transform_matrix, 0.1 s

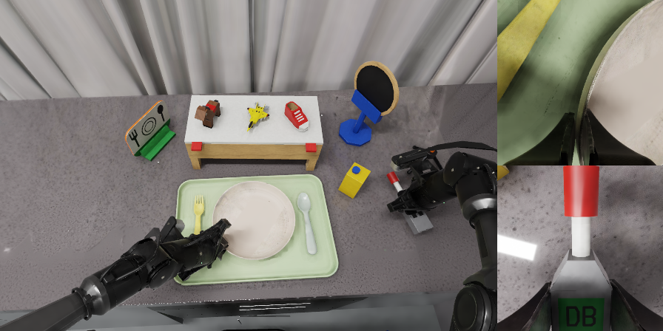R 308 -380 54, 20 -1 -98, 30 -95 7, 38. L 218 58 38, 39 -44 -81, 54 -61 59, 4. Camera 4 -2 722, 53 0 -85, -2 -100 -1
right matrix: 0.932 0.300 0.204 0.308 0.308 -0.951 -0.008 -0.380 0.192 0.070 -0.979 0.054; gripper: 0.038
left matrix: 0.751 0.537 0.386 0.218 0.661 -0.608 -0.440 0.058 -0.002 0.585 -0.811 0.038; gripper: 0.004

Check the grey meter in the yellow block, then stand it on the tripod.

right gripper: 0.000
left matrix: 0.747 0.547 0.378 0.216 0.665 -0.607 -0.436 0.060 -0.008 0.577 -0.817 0.031; gripper: 0.000
